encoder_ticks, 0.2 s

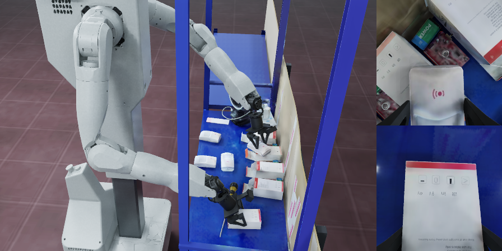R joints 2 -19 6 76 -16 -35 5, 570 -333 30, 62 6 -79, 9 -100 0, 69. L joints 55 31 -91 -65 63 39 5, 649 102 85, 25 -25 -93, -70 -71 0, 58. Torso joints -151. Base. Head 0 64. Camera 485 -1562 1314, -9 82 -56, 99 11 0
2070,1827,2118,2917,1865,1650,2100,69,2669,2403,1008,1303,2764,2492,2104,58,-151,0,0,2048,2048,2771

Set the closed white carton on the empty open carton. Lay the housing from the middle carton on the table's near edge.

2071,1825,2117,2926,1863,1634,2099,66,2670,2411,1008,1284,2766,2518,2097,17,-151,0,0,2048,2048,2771
